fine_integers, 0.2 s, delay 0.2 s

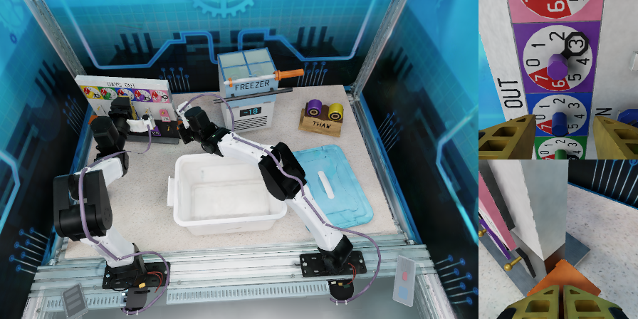R 500 170 111, 70 54 -47, 61 -79 -1, 0. L 495 329 239, 99 -12 -2, -1 3 -100, 41. Camera -183 2 945, 53 -3 -85, -5 -100 0
50036,17027,11060,-23116,-7839,-13809,0,49454,32938,23946,-11405,13190,-12666,4100

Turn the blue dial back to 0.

49947,16880,10486,-23353,-7954,-13571,0,49343,34535,24242,-11429,13117,-13032,4222
